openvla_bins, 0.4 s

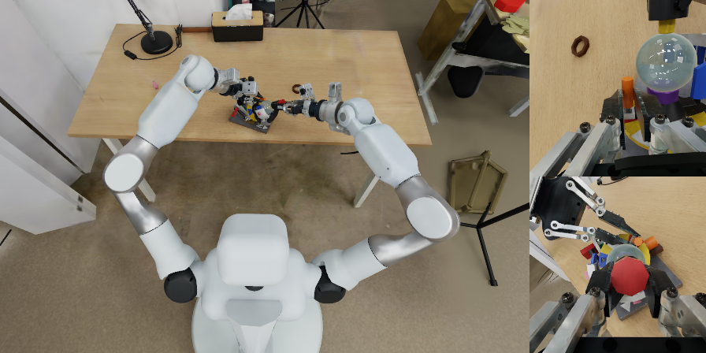R 43 -256 1003, -77 -24 59, 63 -38 68, 27. L -14 -289 1053, 62 4 78, -5 100 -1, 10. Camera 877, 1 -48 -88

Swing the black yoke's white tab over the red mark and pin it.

128 128 128 127 128 128 38 123 127 132 122 134 121 0
